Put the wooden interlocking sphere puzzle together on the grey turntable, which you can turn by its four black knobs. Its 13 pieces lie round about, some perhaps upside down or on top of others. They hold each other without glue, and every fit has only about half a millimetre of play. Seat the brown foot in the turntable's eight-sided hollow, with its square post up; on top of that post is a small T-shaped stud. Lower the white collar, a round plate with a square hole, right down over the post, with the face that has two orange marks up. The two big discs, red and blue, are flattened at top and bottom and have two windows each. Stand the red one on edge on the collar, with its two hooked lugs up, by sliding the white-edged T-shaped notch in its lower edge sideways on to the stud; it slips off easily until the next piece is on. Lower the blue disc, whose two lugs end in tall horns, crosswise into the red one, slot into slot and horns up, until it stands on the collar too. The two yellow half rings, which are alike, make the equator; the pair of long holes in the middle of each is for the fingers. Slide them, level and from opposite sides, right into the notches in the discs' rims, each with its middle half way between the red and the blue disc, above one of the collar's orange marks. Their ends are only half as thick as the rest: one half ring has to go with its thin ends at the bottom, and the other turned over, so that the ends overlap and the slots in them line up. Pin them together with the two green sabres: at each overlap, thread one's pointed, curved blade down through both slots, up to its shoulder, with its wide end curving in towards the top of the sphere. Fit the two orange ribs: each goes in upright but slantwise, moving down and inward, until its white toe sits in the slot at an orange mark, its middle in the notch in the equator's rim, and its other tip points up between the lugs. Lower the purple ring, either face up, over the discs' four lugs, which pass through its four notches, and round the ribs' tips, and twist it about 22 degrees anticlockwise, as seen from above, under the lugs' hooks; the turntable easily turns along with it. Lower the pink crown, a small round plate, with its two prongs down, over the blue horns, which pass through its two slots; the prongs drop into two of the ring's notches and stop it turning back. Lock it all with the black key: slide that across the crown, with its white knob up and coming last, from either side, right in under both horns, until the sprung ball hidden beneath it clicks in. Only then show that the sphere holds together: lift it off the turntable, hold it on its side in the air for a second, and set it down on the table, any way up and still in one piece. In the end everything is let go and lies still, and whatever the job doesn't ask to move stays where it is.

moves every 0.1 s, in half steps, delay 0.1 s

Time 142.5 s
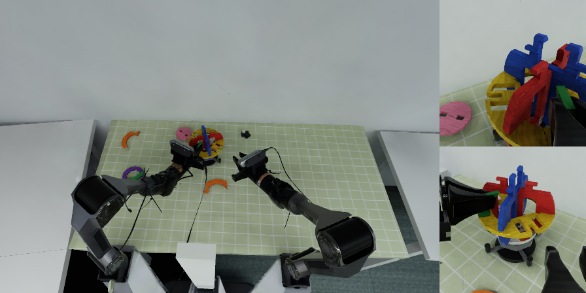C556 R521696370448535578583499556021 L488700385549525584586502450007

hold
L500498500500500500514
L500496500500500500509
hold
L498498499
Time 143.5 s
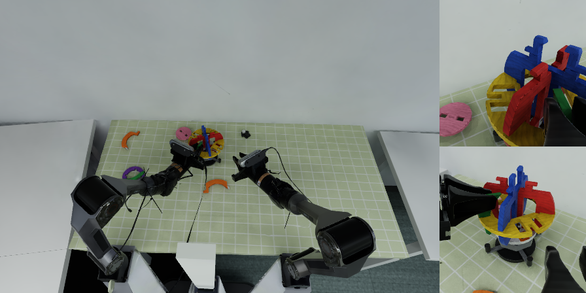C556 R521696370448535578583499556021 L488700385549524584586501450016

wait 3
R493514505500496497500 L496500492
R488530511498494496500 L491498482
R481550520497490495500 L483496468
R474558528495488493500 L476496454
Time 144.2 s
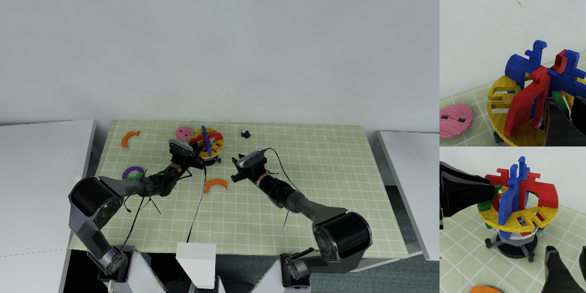C556 R519703372447540575582500558021 L486698382548524584587501450016

R469564534495486493500 L471494447500502500500
R467570537498484493500 L472492443498504499500
R467568537498484496500 L464484437498512493500
R468564536500484497500 L459474430499520489500
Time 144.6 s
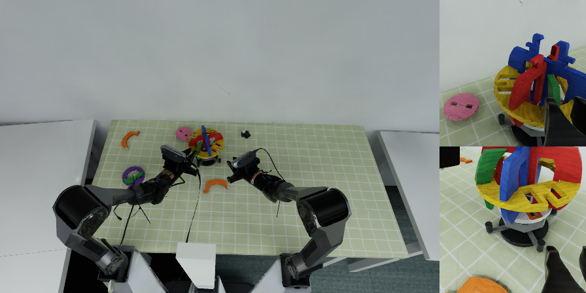C556 R515715376443545569577501563021 L481696374550524583586500449016

R472552531501486498500 L457474433496526486500
R477542528503488500500 L460476436492530488500
R482528522506490499500 L465480439489530494500
R485518518506492499500 L469486443487530500500
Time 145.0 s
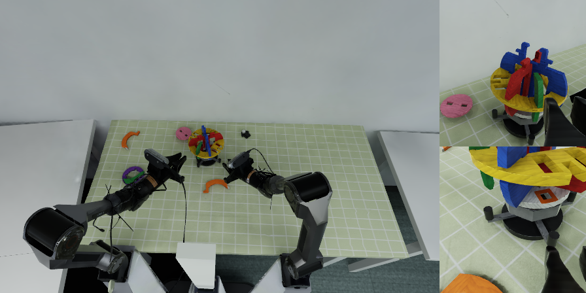C556 R512725380439547564573502568021 L472688365563519575577494437016

R490504512506494499500 L471492450487526510500
R494496511504496501500 L470496454487522515500
R496492507 L472494461491516521500
R496490507 L474490468495512522500
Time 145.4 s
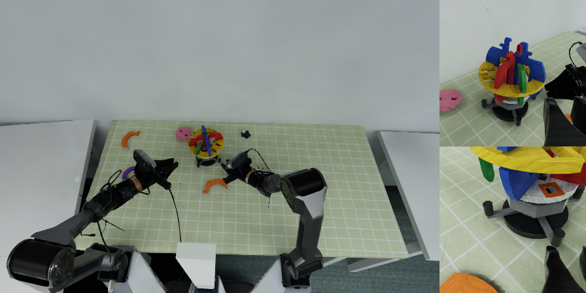C556 R511727381438547563572501570021 L467686357571527565569496427016

R495490506 L479492478497506519500
R496490507 L481494482499502514500
R496492505 L488498493499500507500
R497496503 L493500499
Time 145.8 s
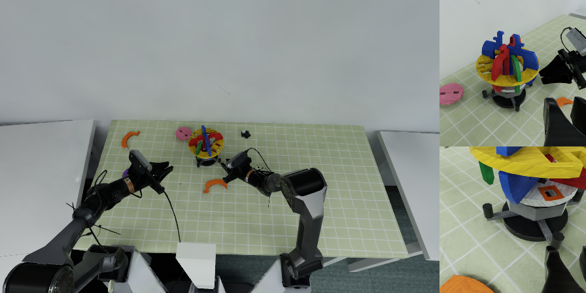C556 R511726381438546563572501570021 L464684353570533563566502425016

L497500503
hold
hold
hold
hold
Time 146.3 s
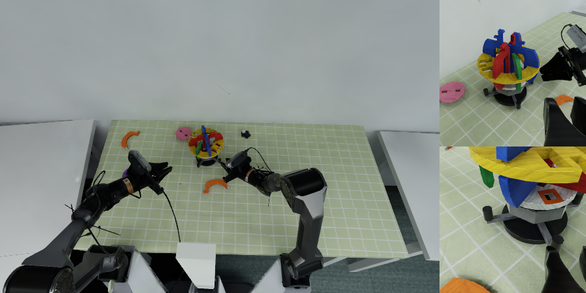C556 R510726381438545563571501570021 L464684353570533563566502425016

hold
hold
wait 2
R487506513
R474514525
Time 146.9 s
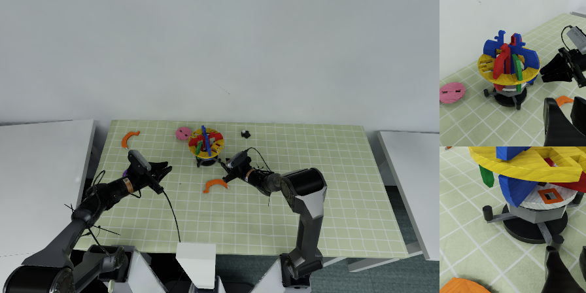C556 R510726382438545564571501570021 L464684353570533563566502425016

R471518528
R474520525501500498500
R479520522
R483518520
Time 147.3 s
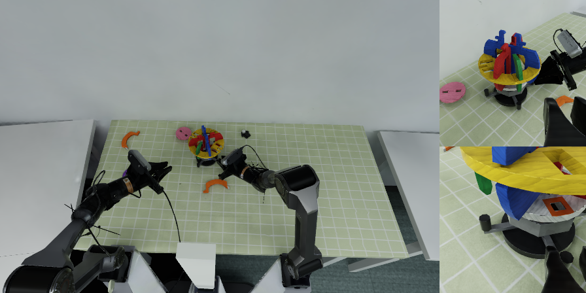C556 R505729387436544563570500571021 L464684353570533563566502425016

R490512512
R498508506
R502506501
R502506501
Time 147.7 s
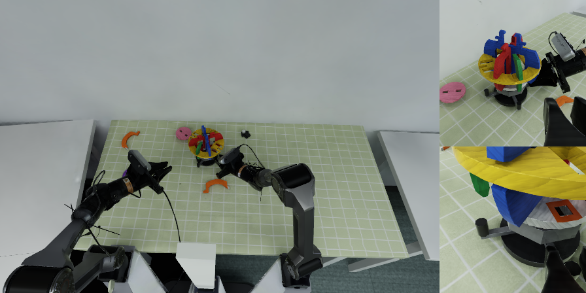C556 R504730388436544563570500571021 L464684353570533563566502425016

R502506501
R502504501
hold
hold
hold
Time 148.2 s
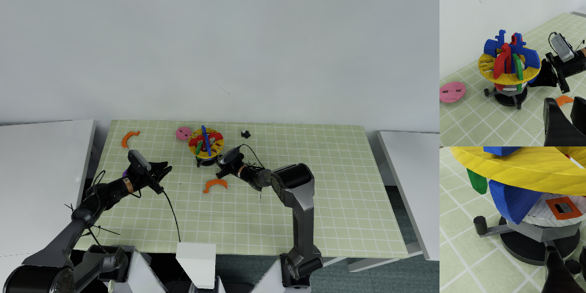C556 R504731388437545563571500570021 L464684353570533563566502425016

hold
hold
R500498500500500500492
R500498500500500500492
hold
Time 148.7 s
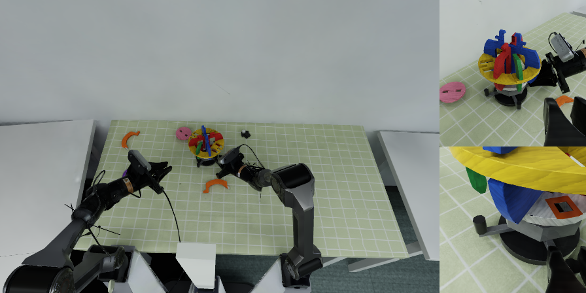C556 R504731388437545563571499570014 L464684353570533563566502425016

hold
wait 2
R492500485499512502500
R484500469499526502500
R475502458500534500500
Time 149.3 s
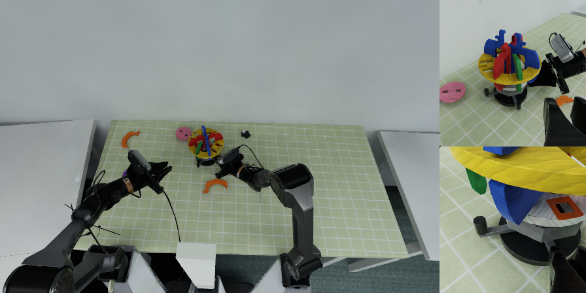C556 R503731387441545567575500566014 L464684353570533563566502425016

R469502456500538500500
R467500465500538500500
R466498472500540500500
R463498482500540500500
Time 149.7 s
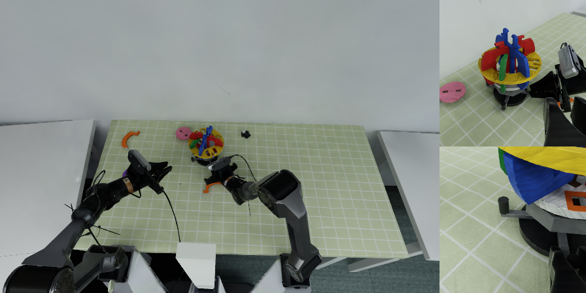C556 R496731381457546578587500549014 L464684353570533563566502425016

R456498490502540501500
R454504499501538498500
R455504504500538497500
R461504509500536497500
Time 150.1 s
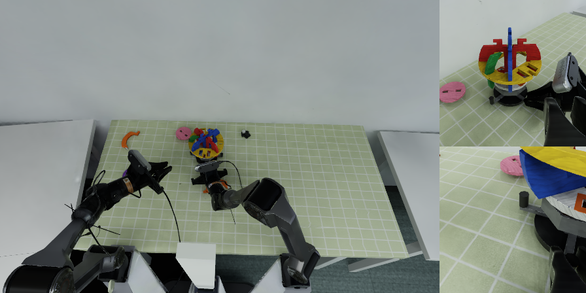C556 R488730380475545585596501528014 L464684353570533563566502425016

R470506511500532497500
R475506511500526497500
R486506507501516496500
R489506507501512496500
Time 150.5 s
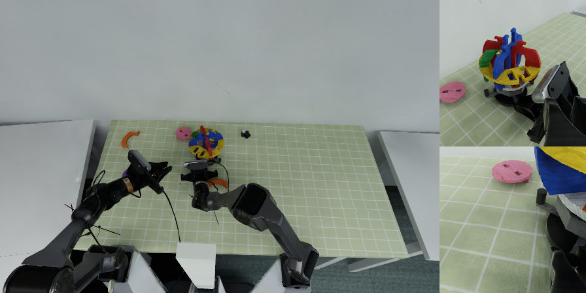C556 R483730383489545588599501512014 L464684353570533563567502425016

R488506508501510496500
R487506510500512497500
R488506508500512497500
R488506508500512497500
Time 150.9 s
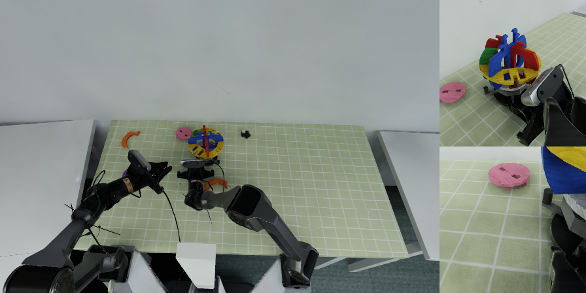C556 R481730384495545589600501505014 L464684353570533563567502425016

R488506508501510496500
R493506505501506496500
R496506502
R498506499
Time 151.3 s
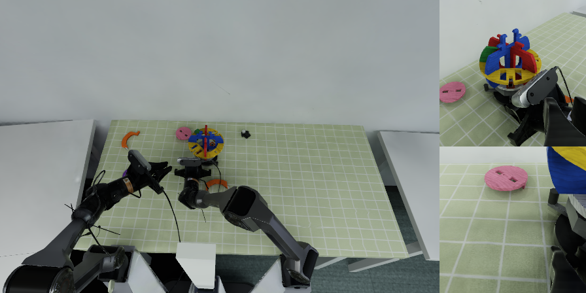C556 R479731386500545589600501500014 L464684353570533563567502425016

R498506499
R498506499
R498506499
R498504499
hold
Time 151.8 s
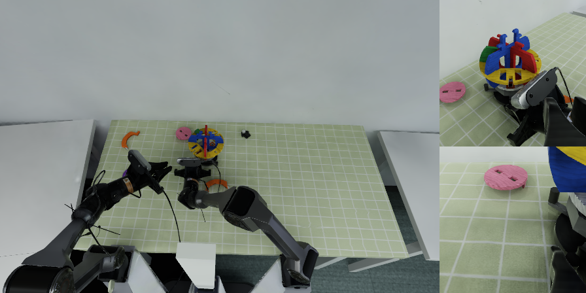C556 R479731386500545589600500500014 L464684353570533563567502425016

hold
R500500500500500500508
R498500499500500500508
R500498500500500500505
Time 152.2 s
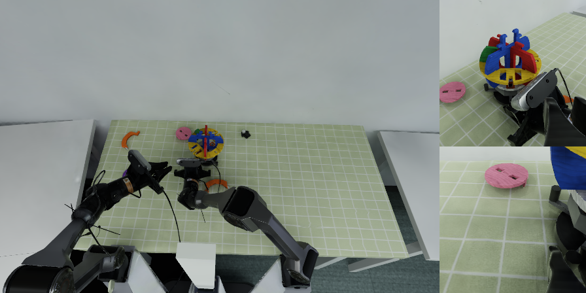C556 R479731385500545589600500500021 L464684353570533563567502425016

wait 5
R502496491
R501492483
R502484466
R504476451
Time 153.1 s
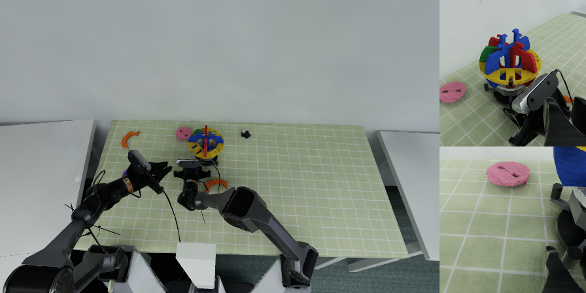C556 R479731383500545589600499501022 L464684353570533563567502425016

R515470445500502500500 L503482513505498497500
R526468444498500499500 L507462526512496492500
R558462436498496493500 L508456543517490483500
R584456430497492487500 L512458551518484476500
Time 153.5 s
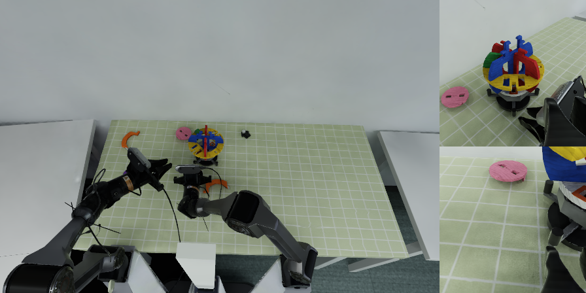C556 R482726374499546589600495503022 L465680357570528566568502427016

R608448423503484487500 L512476554513478475500
R616442422507474488500 L511490556509474476500
R621438429514464493500 L509510552503470484500
R620436436518458500500 L508524550499468489500
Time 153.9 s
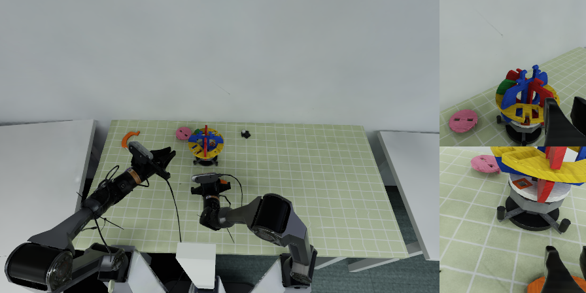C556 R502718361492545589598486516022 L467677366564514576577496436016

R612442453519458508500 L504542548494468495500
R606448469517462517500 L504552548492466501500
R587458489515470523500 L506564549485464508500
R568466502510476526500 L506570552483464514500
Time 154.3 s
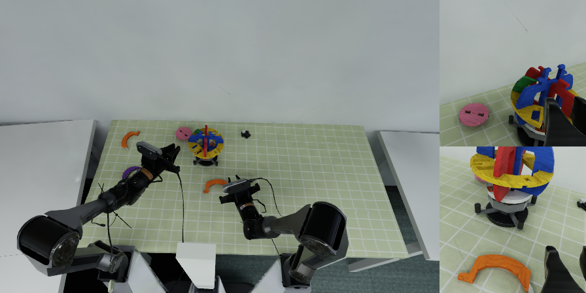C556 R522708356471535589593489534022 L469686375549519585587493452016

R550476518504480527500 L505584551480466517500
R541482529500482526500 L504594548478470521500
R527490543495478522500 L505588538479478519500
R516496552492476519500 L504578529483484517500
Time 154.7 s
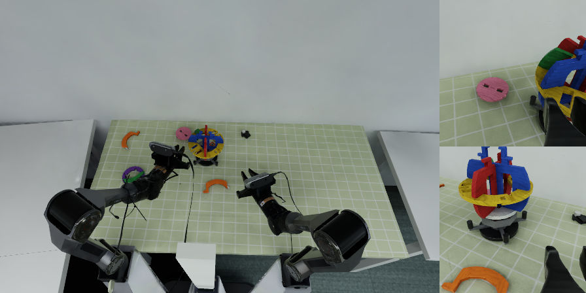C556 R531704361460528587591501542022 L470702383530535589595497469016

R496504577489466514500 L503556518490490512500
R484514598488458508500 L504542514494494508500
R464522616492450501500 L502518507
R452530624494446495500 L502502504
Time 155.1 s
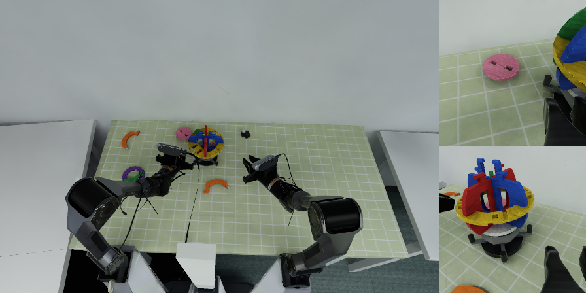C556 R529704378441528575580508560022 L471711386524543587596500473016

R443532619499452494500 L503492503
R441532612504460493500 L503490503
R446530593505472497500 L502490501
R451526578507480498500 L502492501
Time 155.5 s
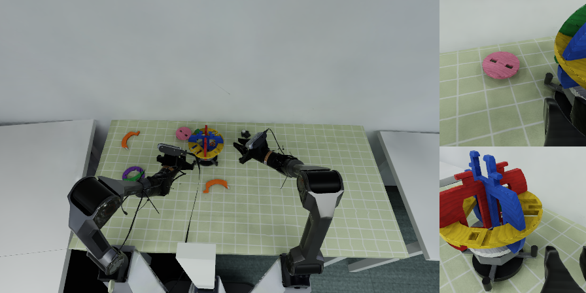C556 R521709399426529560563502577022 L471711386524543587596500473016

R458522554506488499500 L500494503
R467516537503490500500 L499494502
R479510519 L499496502
R490506510
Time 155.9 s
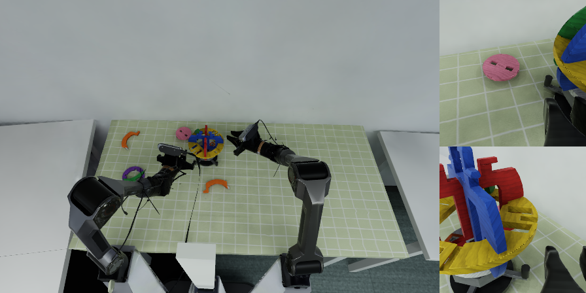C556 R515711407422527556558498581022 L471711386524542588596501473016

R496506502
R497506500
R497506500
R497506500
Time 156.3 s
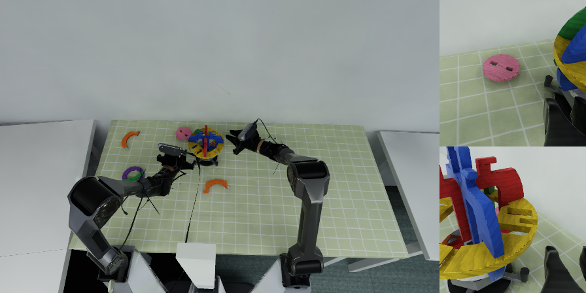C556 R515712407422527556558499582022 L471711386524542588596501473016

R497504500
hold
hold
hold
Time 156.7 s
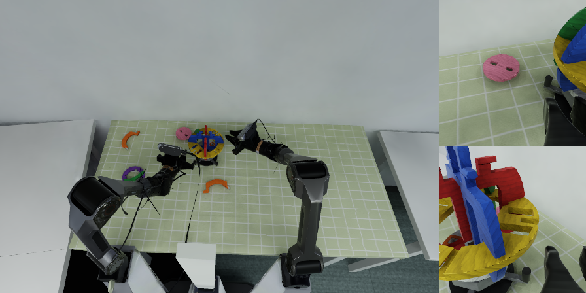C556 R514712407421527556558500582022 L471711386524542588596501473016

hold
R497500497 L502500501
R494500495 L504498501
R493500496 L506498502
R494500495 L509500502
R494500495 L512502502
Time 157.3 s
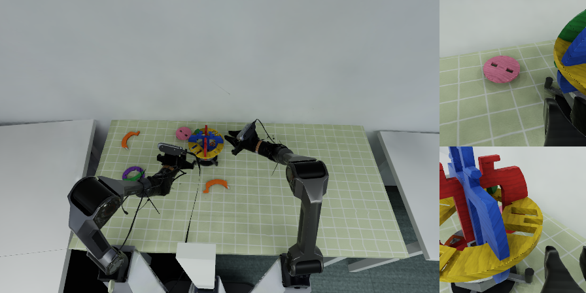C556 R513712406421528555557500582022 L471710387524541588596501473016

R494500495 L512504502
R494500495 L512506502
R494498495 L510506500
R494498495 L510508500
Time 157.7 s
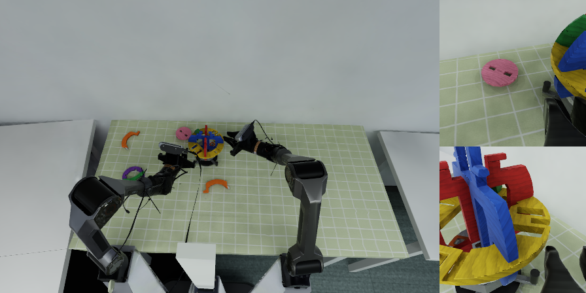C556 R511713405421528554557501582022 L472709387524540588596501474016

R495496496 L510508500
R497494497 L508510499
R500494497 L507510498
R501494498 L507510498
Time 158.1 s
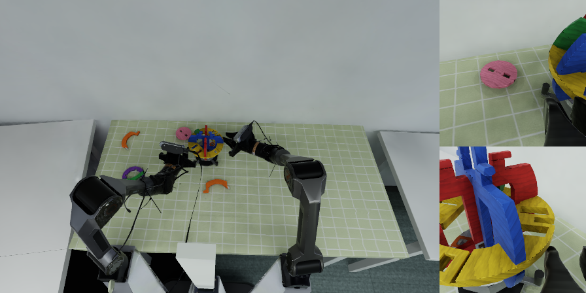C556 R511713405421529555557501582022 L473709388524540588596501474016

R503494500 L505510497
R503492500 L505508497
R501492498 L505508497
R501492498 L504506498
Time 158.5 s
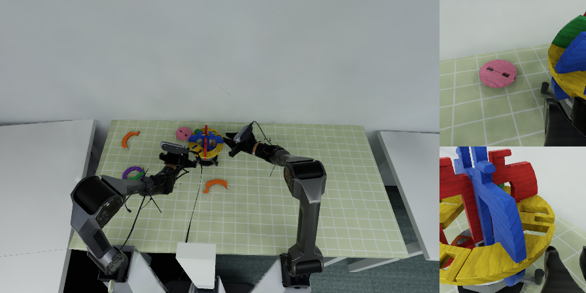C556 R511714405422528555558501582022 L473710388524541588596501474016

R500492500 L503504497
R500496500 L503502497
L503502497
hold
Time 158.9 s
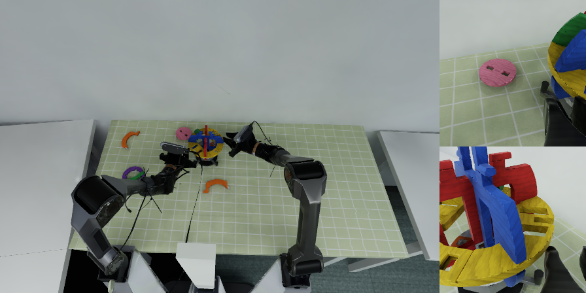C556 R511713405422528555558500582022 L473710387524541588596501474016

hold
R506498502 L494500498
R512500505 L487500494
R526498506 L473496483
R539496503 L460494472
R556484476496516499500 L423500455487504515500
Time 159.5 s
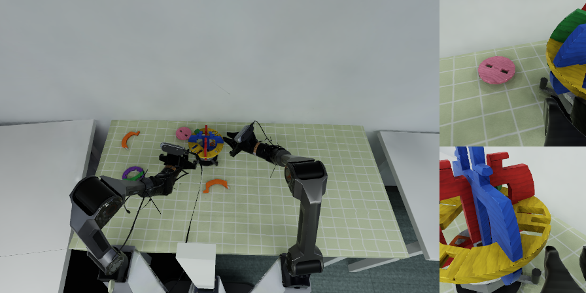C556 R513713405422528556558500581022 L472710385525542587596502472016

R566470448493530496500 L389508442473508532500
R552458416491540495500 L364524439459516546500
R539452400494544492500 L356538438450522554500
R516456393495536491500 L360550446442530551500
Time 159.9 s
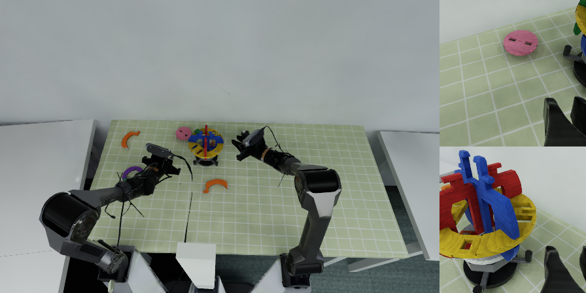C556 R522705393435532569573501569022 L452712377519562576592515465016

R500460396496528492500 L368552453436534546500
R497468412497522495500 L387542464436538533500
R497474425497518497500 L401538470440536523500
R501484446497512497500 L419536472446534515500
